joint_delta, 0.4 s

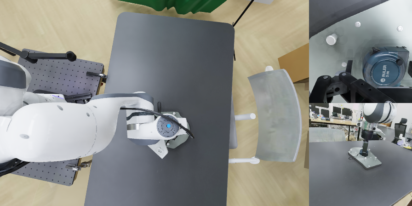R joints -16 29 18 -127 -18 154 -45, 545 34 32, 0 0 -100, -87 50 0, 88. Camera 506 14 875, -4 16 -99, 98 22 0

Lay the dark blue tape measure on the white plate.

R462420546484546438466500
